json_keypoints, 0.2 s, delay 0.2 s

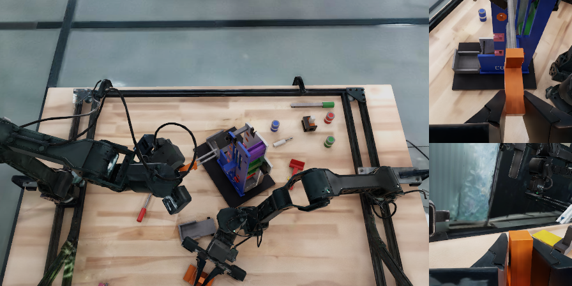R -251 64 53, -87 50 0, 49 86 16, 12. L -12 94 258, 36 -59 -72, -86 -52 0, 13. Camera -310 11 1041, 43 1 -90, 0 -100 -1
{"right": {"points": [-146.9, 4.0, 53.3, -258.9, 50.0, 50.2, -243.1, 77.5, 55.4]}, "left": {"points": [-54.7, 164.5, 345.1, -25.7, 85.2, 258.3, 2.3, 102.2, 258.3]}}

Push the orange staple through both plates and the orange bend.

{"right": {"points": [-146.7, 4.1, 53.3, -255.7, 55.3, 51.2, -245.9, 72.4, 54.5]}, "left": {"points": [-49.4, 158.7, 345.0, -15.8, 81.8, 258.7, 1.3, 92.2, 258.4]}}
